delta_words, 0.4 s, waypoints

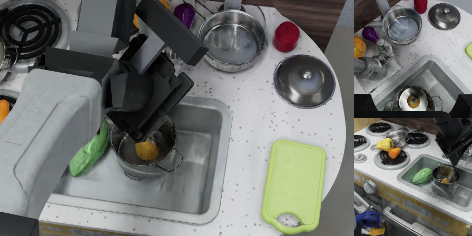R -43 705 348, 42 82 39, 66 3 -75, 40. Camera 770, 0 90 44, 100 0 0

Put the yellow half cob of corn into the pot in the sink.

R left 4 up 39 near 28 tipnear 3 tipleft 1 open 1
